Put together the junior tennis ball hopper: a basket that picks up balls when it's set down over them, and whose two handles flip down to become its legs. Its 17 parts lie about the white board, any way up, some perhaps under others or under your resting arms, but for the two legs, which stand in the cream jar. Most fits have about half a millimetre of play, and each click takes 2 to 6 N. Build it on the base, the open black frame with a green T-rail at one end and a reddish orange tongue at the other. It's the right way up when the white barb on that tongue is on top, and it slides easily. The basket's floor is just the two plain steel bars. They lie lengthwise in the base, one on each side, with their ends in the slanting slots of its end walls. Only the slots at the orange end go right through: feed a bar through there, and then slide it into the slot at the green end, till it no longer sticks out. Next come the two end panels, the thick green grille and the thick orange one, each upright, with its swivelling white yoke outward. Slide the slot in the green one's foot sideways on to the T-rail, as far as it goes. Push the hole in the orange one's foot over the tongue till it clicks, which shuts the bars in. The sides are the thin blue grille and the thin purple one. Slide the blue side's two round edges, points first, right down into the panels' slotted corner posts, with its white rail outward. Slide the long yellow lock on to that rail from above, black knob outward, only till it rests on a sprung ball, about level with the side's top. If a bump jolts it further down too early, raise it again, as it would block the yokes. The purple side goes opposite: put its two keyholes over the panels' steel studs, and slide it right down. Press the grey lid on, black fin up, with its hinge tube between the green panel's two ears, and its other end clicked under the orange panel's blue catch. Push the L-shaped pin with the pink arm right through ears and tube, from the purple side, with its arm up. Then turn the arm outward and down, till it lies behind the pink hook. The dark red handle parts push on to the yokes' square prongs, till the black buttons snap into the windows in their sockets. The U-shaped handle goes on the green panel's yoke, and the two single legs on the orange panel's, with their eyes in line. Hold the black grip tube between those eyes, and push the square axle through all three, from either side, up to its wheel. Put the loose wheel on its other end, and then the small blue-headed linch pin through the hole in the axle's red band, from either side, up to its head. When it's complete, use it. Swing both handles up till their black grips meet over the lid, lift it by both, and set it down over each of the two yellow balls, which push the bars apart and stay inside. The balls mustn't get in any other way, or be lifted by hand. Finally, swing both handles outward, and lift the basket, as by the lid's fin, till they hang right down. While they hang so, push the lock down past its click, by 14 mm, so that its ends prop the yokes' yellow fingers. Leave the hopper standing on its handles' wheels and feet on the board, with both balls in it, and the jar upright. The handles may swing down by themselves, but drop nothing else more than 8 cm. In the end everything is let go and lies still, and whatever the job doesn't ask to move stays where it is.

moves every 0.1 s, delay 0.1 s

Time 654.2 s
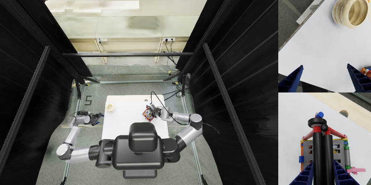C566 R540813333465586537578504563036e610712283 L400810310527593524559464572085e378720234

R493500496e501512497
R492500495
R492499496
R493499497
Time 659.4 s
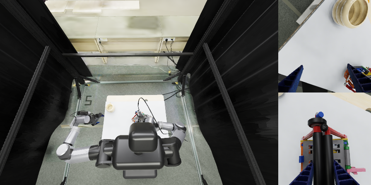C566 R507813314470586541584503554036e588756276 L400810310527593524559464572085e378720234

R493498498
R494499497
R493500495e491508496
R492499496e490509495
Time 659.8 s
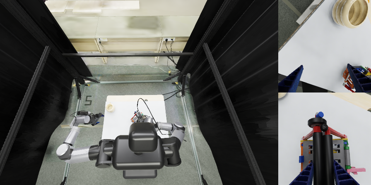C566 R504813313470586542585504553036e586758276 L400810310527593524559464572085e378720234

R493499496500501500490
R493499498
R493499497
R492499496
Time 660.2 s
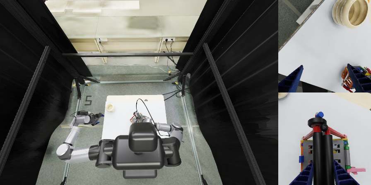C566 R502813312471586542585504552036e583760275 L400810310527593524559464572085e378720234

R495501499
R498503500
R500505501
R500507500
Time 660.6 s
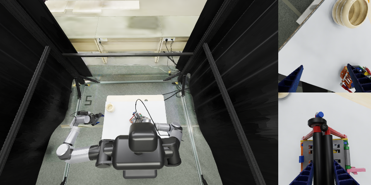C566 R500814311471586542585504552036e582760275 L400810310527593524559464572085e378720234

R501507499
R500504499e497506492
R500504500e497507491
R499504500
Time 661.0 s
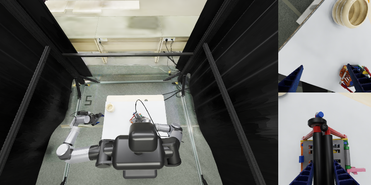C566 R500817311471586542585504553036e582762274 L400810310527593524559464572085e378720234

R499503501
R499501500
hold
hold
